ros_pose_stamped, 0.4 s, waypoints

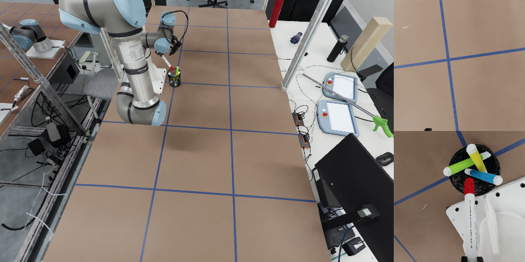R 130 8 226, -29 34 -89, -46 -87 -18, 15. L 470 742 290, 10 4 -99, -16 -99 -5, 88. Camera 420 -1129 1010, -3 57 -82, 100 6 1
right_pose: {position: {x: 0.1300, y: 0.0084, z: 0.2261}, orientation: {x: -0.949, y: 0.216, z: 0.184, w: 0.138}}
right_gripper: {position: 0.0146}
left_pose: {position: {x: 0.4704, y: 0.7423, z: 0.2901}, orientation: {x: -0.995, y: 0.081, z: -0.048, w: 0.022}}
left_gripper: {position: 0.0876}

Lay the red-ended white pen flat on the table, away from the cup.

right_pose: {position: {x: 0.1409, y: -0.0122, z: 0.2955}, orientation: {x: -0.949, y: 0.215, z: 0.185, w: 0.140}}
right_gripper: {position: 0.0003}
